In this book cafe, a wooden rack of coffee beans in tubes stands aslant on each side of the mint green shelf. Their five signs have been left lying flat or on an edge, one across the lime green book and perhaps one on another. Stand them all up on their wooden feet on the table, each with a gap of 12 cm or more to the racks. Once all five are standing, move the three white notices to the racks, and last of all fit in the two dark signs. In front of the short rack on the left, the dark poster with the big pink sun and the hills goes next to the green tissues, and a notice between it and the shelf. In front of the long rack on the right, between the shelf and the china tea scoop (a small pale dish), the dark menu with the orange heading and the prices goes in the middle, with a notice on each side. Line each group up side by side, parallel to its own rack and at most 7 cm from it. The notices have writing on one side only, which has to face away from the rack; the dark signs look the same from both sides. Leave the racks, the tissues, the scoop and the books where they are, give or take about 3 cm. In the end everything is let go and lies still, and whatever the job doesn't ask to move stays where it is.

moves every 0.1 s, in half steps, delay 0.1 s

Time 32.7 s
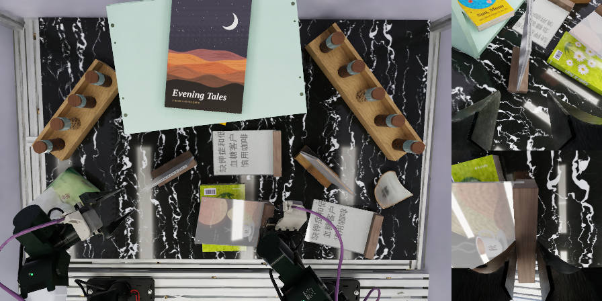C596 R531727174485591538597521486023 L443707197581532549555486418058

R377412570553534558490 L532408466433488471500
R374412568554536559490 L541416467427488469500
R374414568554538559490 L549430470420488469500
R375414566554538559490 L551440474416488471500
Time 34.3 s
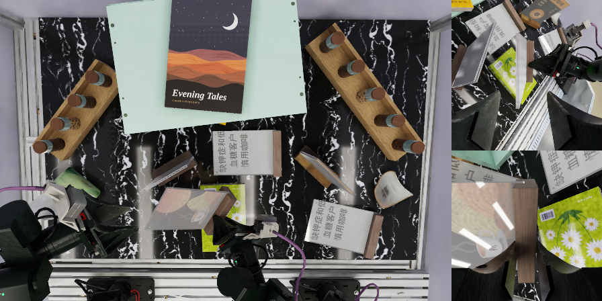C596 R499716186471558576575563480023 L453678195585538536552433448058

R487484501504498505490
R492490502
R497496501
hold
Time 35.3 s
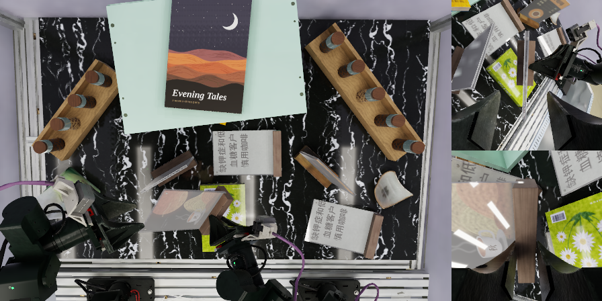C596 R497713186469555578572567482023 L458681196586538534551432448058

L551522514509496501500
L543520507507498500500
L524510506507496500478
L507504507507494500478
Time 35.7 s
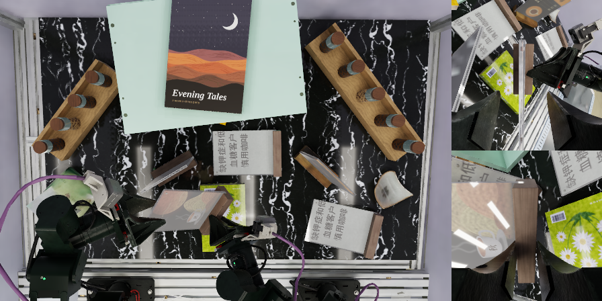C596 R497713186469555578572567482023 L467687196587538532549431447055

L497492508509492501485
L496488507511494502500
L495490504509494501500
L495492504508496503500
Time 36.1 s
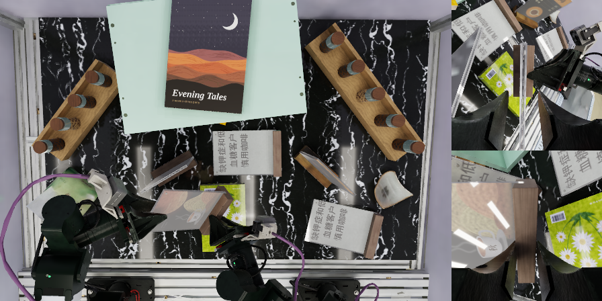C596 R497713186469555578572567482023 L468688196587537533550431447036

L496494502506496502500
L498498503
L498502503
hold
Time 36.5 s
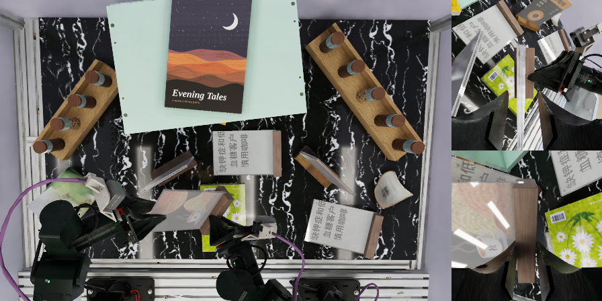C596 R497713186469555578572567482023 L468686197586537535551433446036

hold
hold
hold
L500502500500500500464
L500502500500500500464
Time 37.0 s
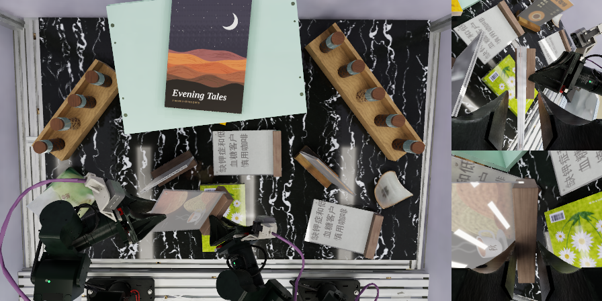C596 R497713186469555578573566482023 L467687197586537536551433446030

L500502500500500500477
L500500500500500500495
R499498502 L501500498500500500495
L501500498500500500495
R499498502500500500529
R499498502500500500529
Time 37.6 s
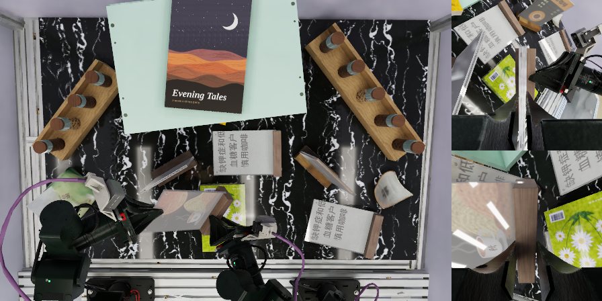C596 R497713186469555577573566482024 L467687197586537536551433446007

R509506501498504496527 L494514494498502506495
R524526496493508488500 L493520486500506512495
R535520473494504484500 L476526475501508524495
R539506451495500482500 L461532468503508535495
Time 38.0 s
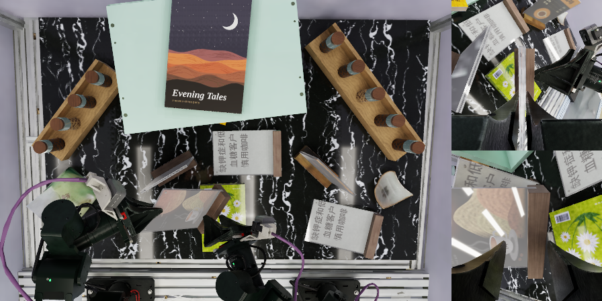C596 R496711187468554578571568483051 L467689197584540537554434447006

R546496444499490476500 L441524454507512548495
R553494444503482466500 L427508450513516554495
R576528486503482447500 L410488448521518559495
R594562521503480430500 L396480446524518561495
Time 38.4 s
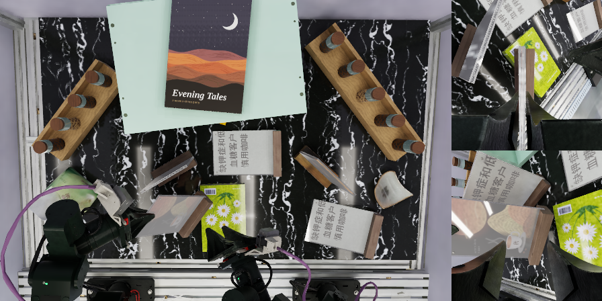C596 R499704181465551578573567489051 L459697191574559532565449445006

R609592557503482416500 L392474453528518564495
R617602577502482410500 L390472464528518564495
R615612580498478408500 L396478491528516559495
R610614580495476409500 L402486515527512554495
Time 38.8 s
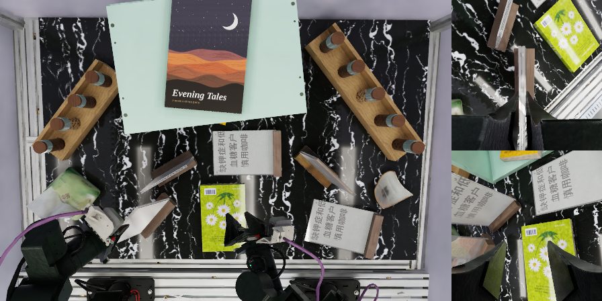C596 R513708192478555580590544495051 L444695185556575536573476436006

R608604583495476413500 L424502524523510541495
R607598582494476417500 L443512529518508531495
R600594570489482429500 L466520519512506518495
R592588560486488441500 L480532508505506510495
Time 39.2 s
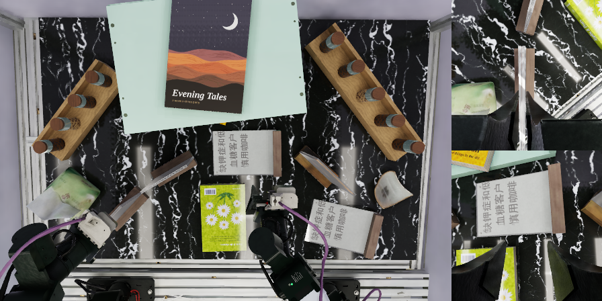C596 R527719205494560579599512499051 L434697187543581540573494432006

R559564534487490461500 L487526501501504506495
R531544511490492475500 L491508503505502503495
R510530495491492485500 L492492509508502503495
R502526489492492490500 L492490512508502503495
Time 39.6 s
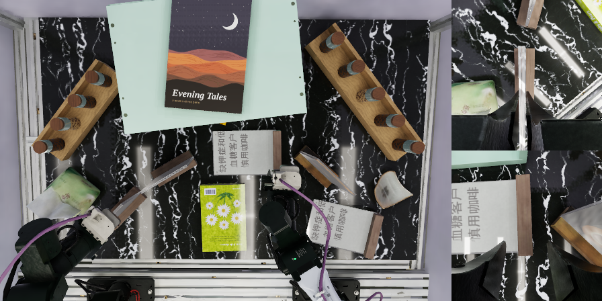C596 R539727214505563578600491501051 L432702186541583538572495431006

R503528488491494492500 L492488509508502503495
R504532486491496492500 L493488507508502503495
R505532484490496493500 L493488507506502502495
R505528484490498493500 L496490507
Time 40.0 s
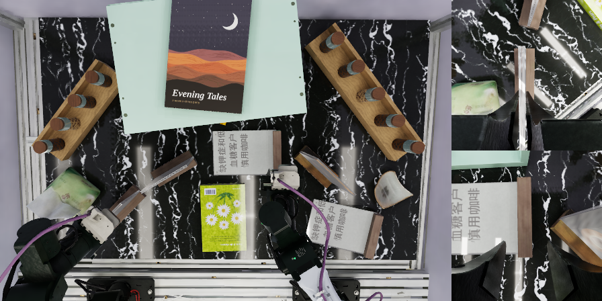C596 R539727214505563578599489503051 L432702187541582539572497431006

R504522486493498496500 L499490504
R504516486493500496500 L501490503
R506514487495500497500 L502490504
R505510492 L502490504
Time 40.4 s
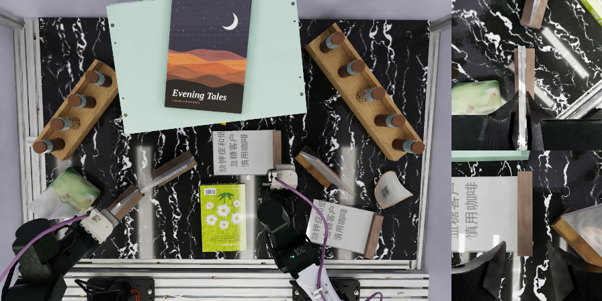C596 R539729213505564577599488504051 L431702187541582540572498430006

R504506493 L502492504
R502502497 L501494503
hold
hold
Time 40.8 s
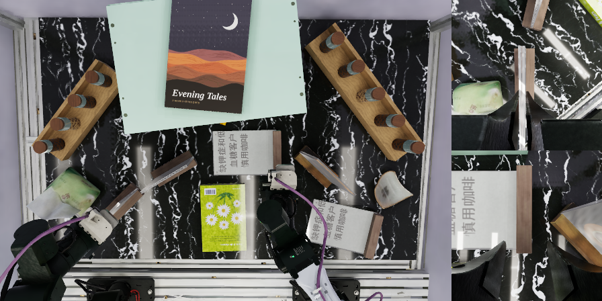C596 R539730212505565576599487505051 L431701188541582541572499430006

hold
hold
R493510529503498502500 L501508503503500499495
R487522556507498504500 L500518507
R489536572507498504500 L501526506
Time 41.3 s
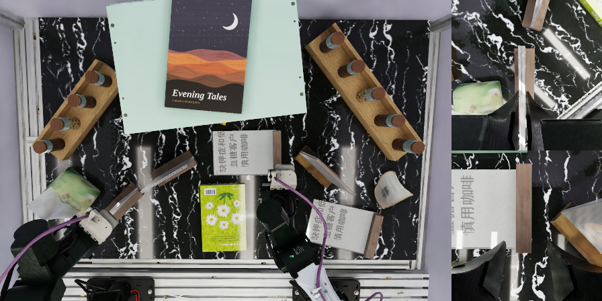C596 R539732213506566575599486505051 L431701188540582541572500430006

R491534583507500504500 L501536503
R496518579510502507500 L502546497
R496506572510502507500 L503546492
R499500549508500505500 L503542492
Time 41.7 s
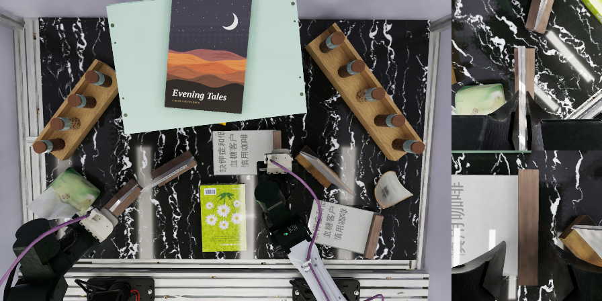C596 R539740219507568573599485505051 L431702189540581543572501430006

R502500530 L504540491494500498495
R502500518504500501482 L504532491496500499537
R503500514503500499482 L503528492496500499537
R504500512503500499487 L504526491494500498531
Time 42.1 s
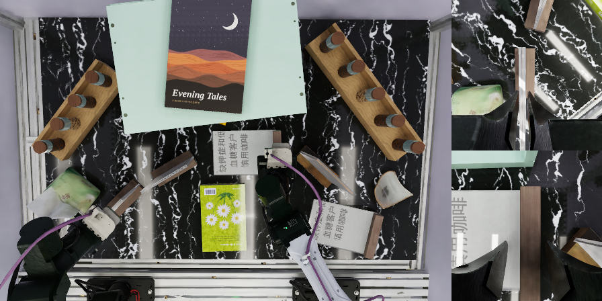C596 R538741224505566575599487505041 L431705189540581543572502430025

R507500512 L504532486489500498500
R505500510 L505536482488500497500
R503500509 L505536482487500498500
R504500505 L504532483488500497500
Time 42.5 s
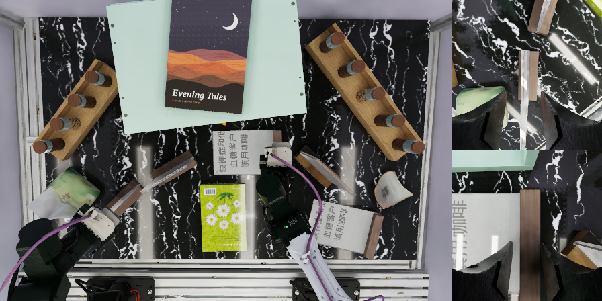C596 R538741225505565576599487505034 L431705189540580545572503430042

L502520489491500499500
L502512494494500498500
L503510495
L502508497
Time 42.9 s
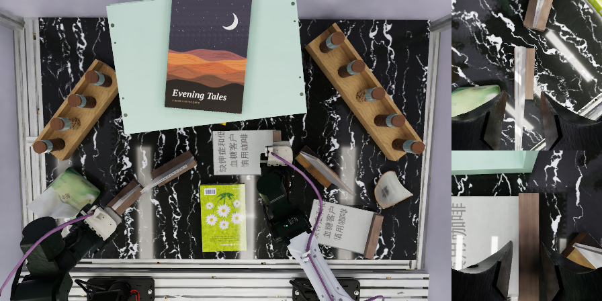C596 R538741225505565576599487504034 L431707188540581542572501430042

L502506497
hold
hold
hold
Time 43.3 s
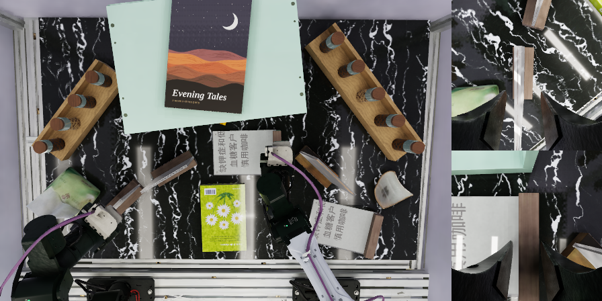C596 R538741225505565576599487504034 L431709188541582541572500430042

hold
R501500498498500499465
R501502498498500499465
R501502498497500501477
R497502498499500502477
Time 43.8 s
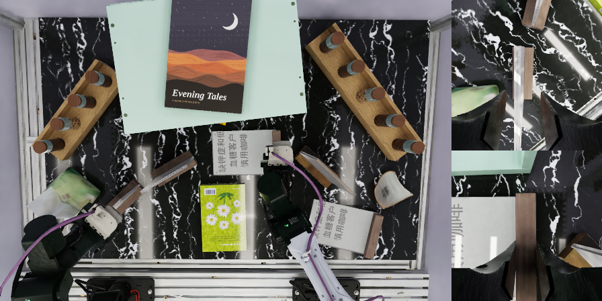C596 R539740226506565576599486504023 L431709188541582541572499430042

R494508491495498504477 L504504483494502498500
R491514485491498506490 L506508468487504498500
R486494481490498515490 L500482464487504498500
R484476477490498522490 L491454463491504499500
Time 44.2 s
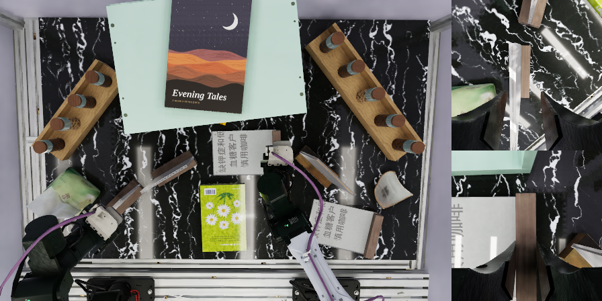C596 R539740226505565576599487504023 L432709186542583538571496430042

R479456474491502532490 L484422473496498495500
R474436471493504541490 L482400483503490492500
R472392477506510549490 L506382506508484484500
R470350487520514556490 L528370523513480477500
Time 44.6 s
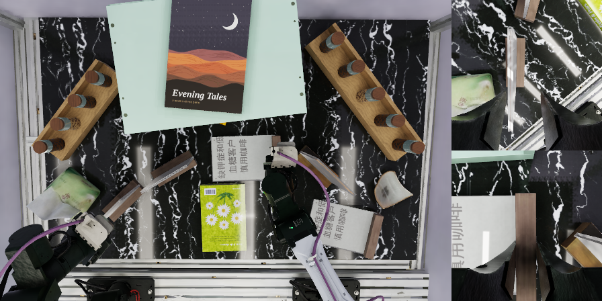C596 R538740221500572570600495505023 L430699183542582538573494432042

R479322498537520557490 L571372544515480467500
R491314503544524557490 L604380556513482458500
R502332501544526553490 L635398560510488452516
R512352500542528549490 L643402570511486450516
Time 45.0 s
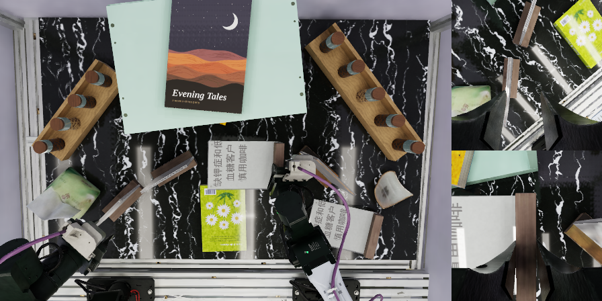C596 R538721218492565576599515498023 L439682188550574546576488436044

R516364501541528546490 L643402577515484448512
R521366502543528545490 L645396581516484446500
R526360505545530544490 L646388584520482444500
R530354505549530546490 L648382585521482442500
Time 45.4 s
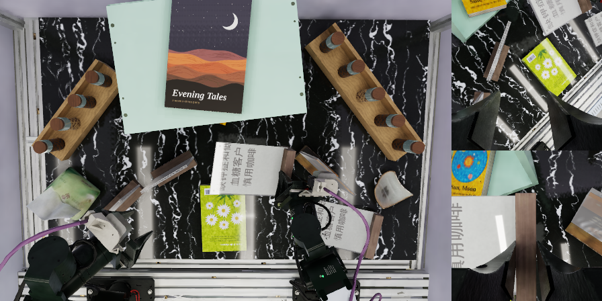C596 R540711216491557582596528491023 L459675193562563547574473438058

R534352506550530547490 L648380585522482440500
R540354505551530546490 L644376587523480439500
R550360504553532547490 L641372588523478439500
R560364503554532545490 L639368587523478436500
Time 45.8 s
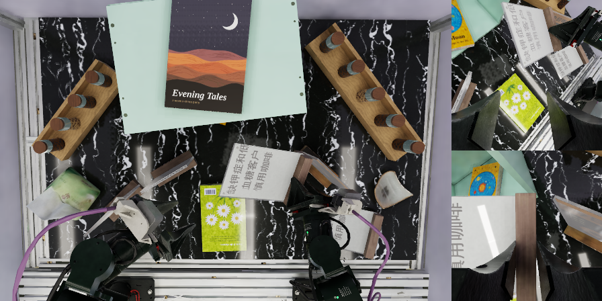C596 R547699213495546589589542483023 L485666202575544549566454440058

R572374499554534545490 L639370579524478434500
R582380499555534543490 L636372573524478434500
R582388496553532540490 L626396559520484444500
R580396495550530533490 L617416548516488453500
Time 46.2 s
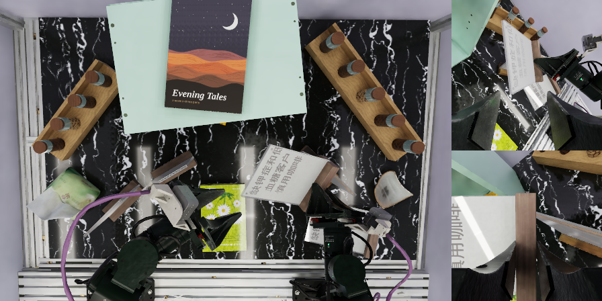C596 R557693211503538593582553476023 L505660209581528552557442442058

R547402502545520527490 L573424538516488465500
R519408508541512522490 L536424533518486473500
R497412512538504518490 L507420526519486479500
R491418513537502517490 L497416522522486481500
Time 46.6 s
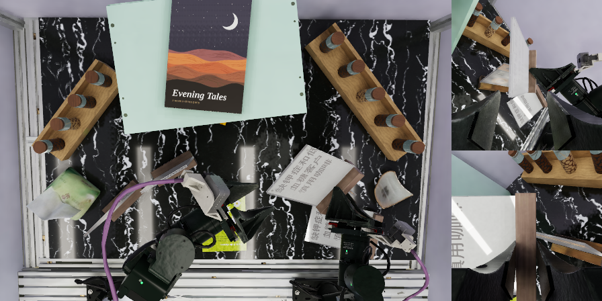C596 R569691209513532594574559469023 L521660212584519551550435443058

R491418513537502517490 L496424521520488484500
R491418513537502517490 L494430520519488486500
R492420512534502513490 L495436516516490487500
R493428510531502511490 L496456509513494492500
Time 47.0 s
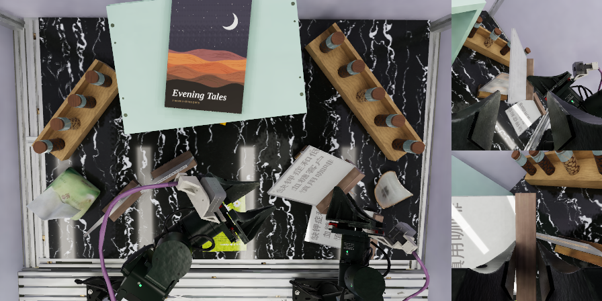C596 R569690209513530594573562470023 L521655213583514554549435442058

R495442511526500508490 L497478505506496494500
R498460511518502505490 L497492501
R500474507512502503490
R501486506507500500490 L499500494
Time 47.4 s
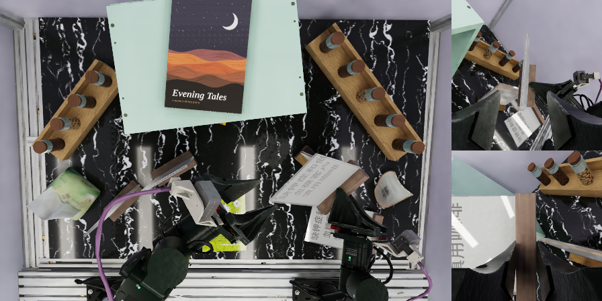C596 R567682210512520597570568477023 L521650215581507558548436440058

R501494503 L499502494
L499502494
R500504500 L498502496
R500506500 L498502496
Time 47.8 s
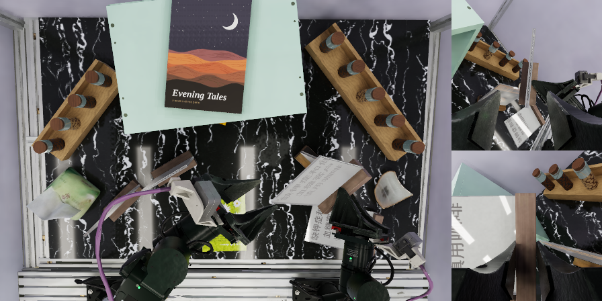C596 R567680211513516598569570479023 L521650215581507558548436440058

R500506500 L498502496
R500506500 L501502496
R500506500 L501502496
R500506500 L501502496
R500504500 L499502497
L499504497
L498506499
L500506500
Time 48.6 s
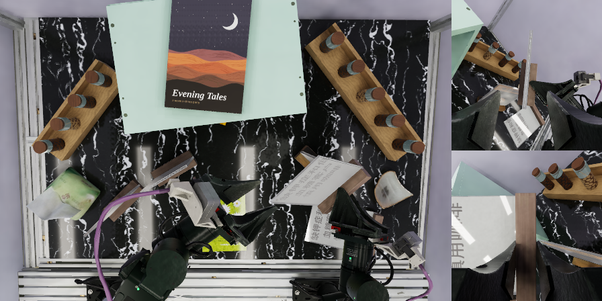C596 R567680211512517598569569480023 L520649215581506558548436440058

L501506498
L501508498
L501506498
L500506500
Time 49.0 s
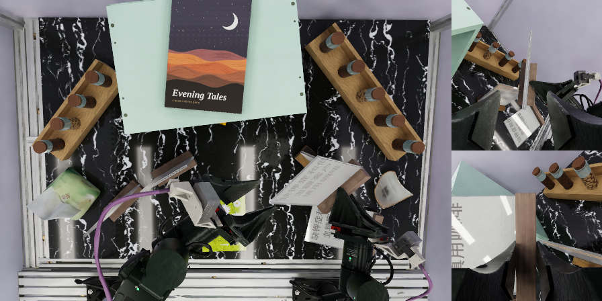C596 R567680211512517598569569480023 L520649215581507558548436440058

L501506498
L500504500
L500504500
L525508509500498500500
L548514517503496499500
L570522524501498498500
L586530533
L580528538
L567520537504496498500
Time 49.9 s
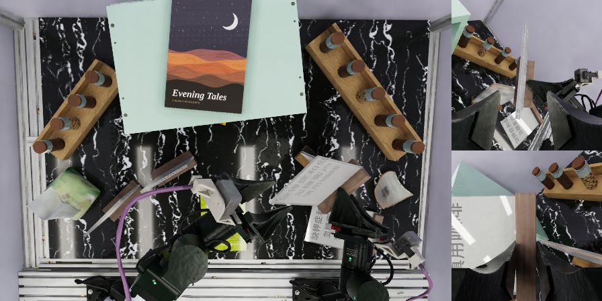C596 R567680211512517598569569480023 L529654215583509555547436440058

L542500530505496496478
L526482526509496494478
L515478522509494494484
L511482519509494494500
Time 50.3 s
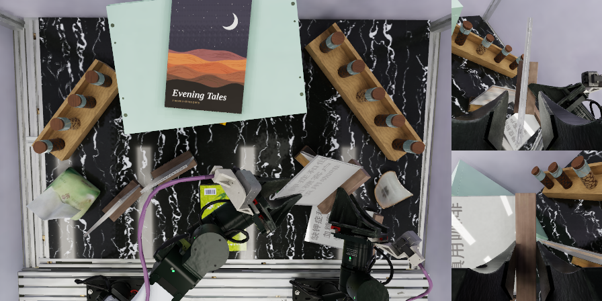C596 R567681211512517598570569479023 L535657217583511555548435441037

L511486519506494494500
L512486518506496494500
L512490515505496496500
L510496511
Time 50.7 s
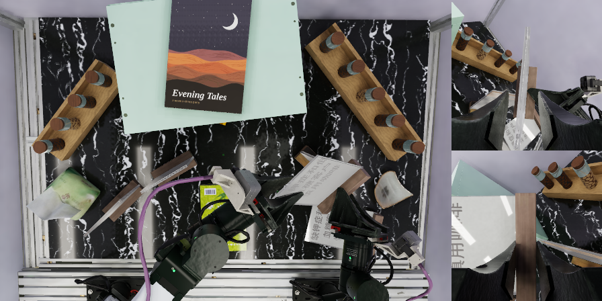C596 R567681211512517598570569479023 L535655218582508557548436440036

L504502505
hold
hold
hold
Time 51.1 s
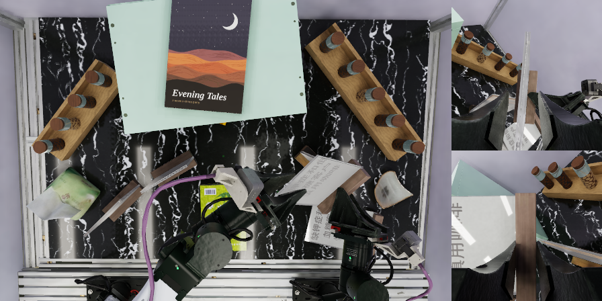C596 R567681211512517598570569479023 L536656219581507558548436440036

L500498500500502500464
L500498500500502500464
L500498500500500500478
L499502502500500500495
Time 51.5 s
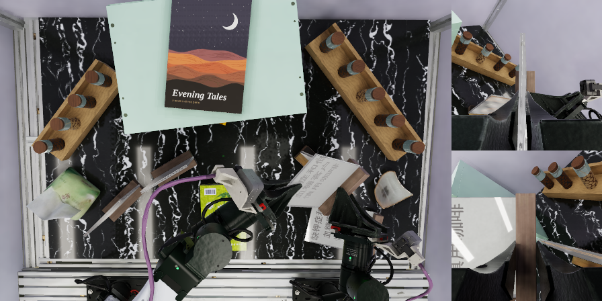C596 R567681211512517598569569479023 L536655219582507557548436440006

L499502502500500500495
L499502502500500500495
R500498500500500500529
R500498500500500500529
R507510497494504498527 L502514489502508508495
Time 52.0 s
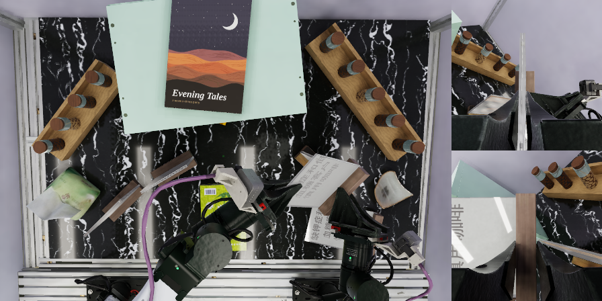C596 R567680211512516598569569480036 L537656219582507557548436440006

R514532493485508497500 L505516477507516512495
R502546461478502493500 L491514470515528522495
R490552431473496490500 L479518467519540529495
R486556400468486484500 L457512460523548534495
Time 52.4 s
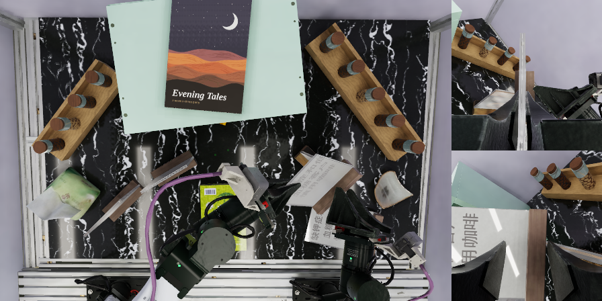C596 R568680210513518597570568478051 L537660218584513553549440437006

R486562383464476479500 L438500459529552536495
R515600390447474468500 L432494465534552532495
R531632401431474459500 L435490464541554529495
R547650414423474454500 L454508468542556527495
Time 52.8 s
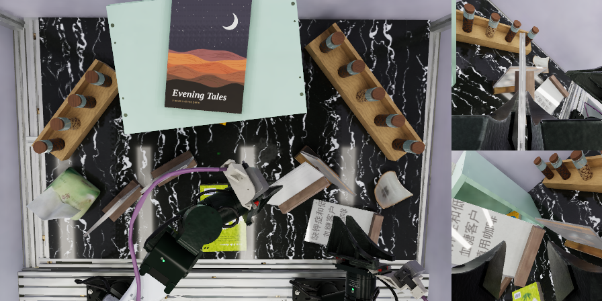C596 R567678195506521598575564482051 L529666216589526538546455423006

R554652418418474453500 L471532471541556529495
R555644416419470456500 L486556481537556527495
R556636415419468456500 L492580490534554529495
R560634412419466459500 L492592497532552528495
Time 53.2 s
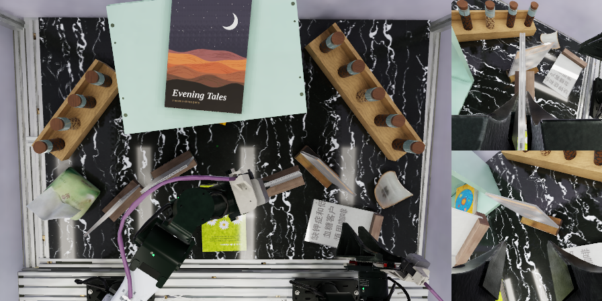C596 R579692187509546588586540470051 L524672215591534523532476409006

R562632409418464461500 L492590502531550525495
R569626406418464465500 L496576502532546521495
R572618404419464466500 L499562504531544515495
R575612401420466469500 L503548502524538506495
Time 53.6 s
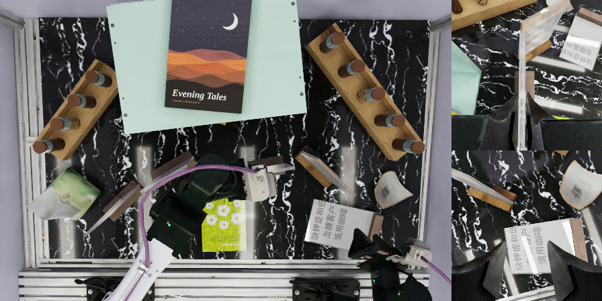C596 R592706178515570570594512468051 L524690218587548511517491402006

R575608396420466472500 L507540500518532502495
R565600397426474485500 L503534488508524498495
R555598397430484494500 L497528479499518497495
R525578414446490503500 L495512475496514495495
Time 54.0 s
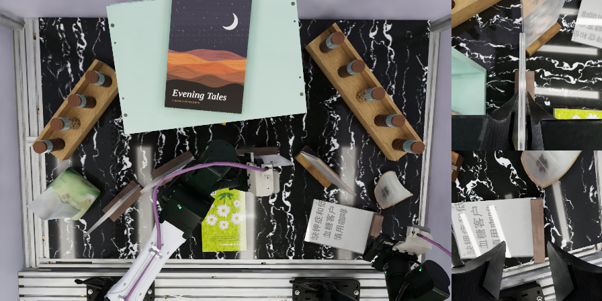C596 R606718170520586548597491476051 L525700221585553507508500400006

R500556431461490505500 L498502475496512492495
R481540445471490507500 L500490478498512492495
R475536450475492510500 L500484481499512490495
R474536452476496511500 L500480481499510490495
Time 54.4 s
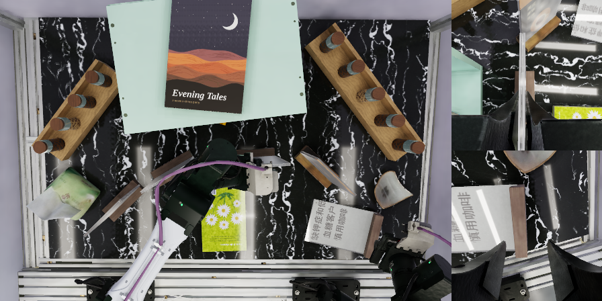C596 R612722166522589539597486479051 L524703220584554505507499400006

R474536452476498511500 L502480479498510489495
R475532455479498510500 L500480481498510492495
R481520466483498508500 L498476484500508493495
R487510480490500505500 L499472490502504494495
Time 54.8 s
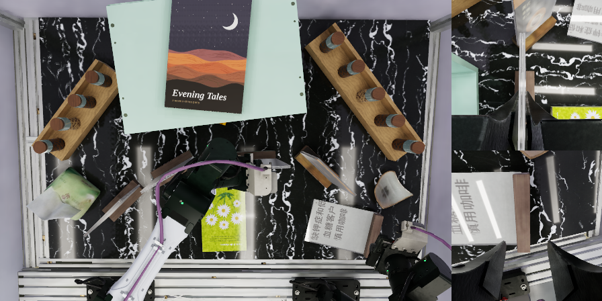C596 R610725163519592535597487481051 L524705219585553502504497400006

R492504490495500504500 L497476493
R498502496 L497478493
L498482496
L497492498
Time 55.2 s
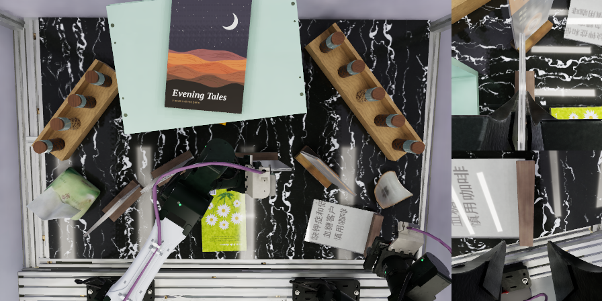C596 R608726160517594530598488482051 L525702218586551501502498400006

hold
L500510500
L499512502
L499512502
L499510502
L499510502
R499498504 L499510502
L499510502
L499510502
L499510502
R513518523508502496500 L501518503500500500495
R526536544513502492500 L503524507
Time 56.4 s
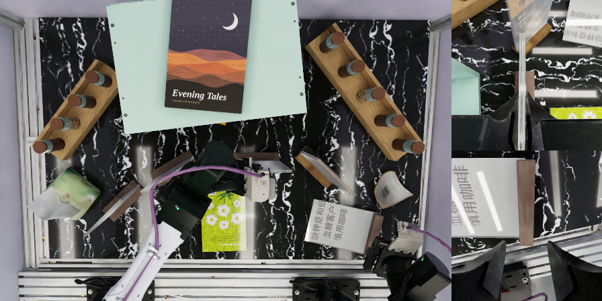C596 R608727160517594530598488482051 L524700217587550501502499400006

R526556544510502492500 L503532507
R521564538506502494500 L505526510
R512556525502502497500 L507524512507500497495
R506548516500502500500 L505524510505500496495
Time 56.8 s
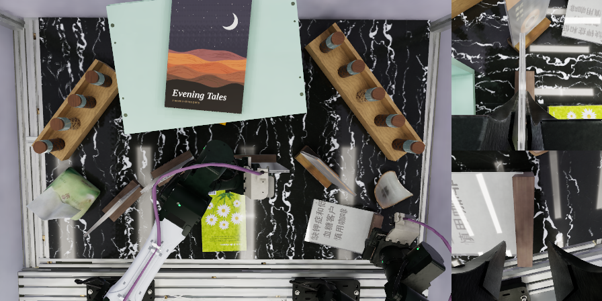C596 R610734163517594530598488482051 L524704216586551500502497400006

R504530512 L506522509
R503514509 L504518508504500498495
R503504507502502497482 L502516504503498499537
R501500506502502497482 L499516502501498503537
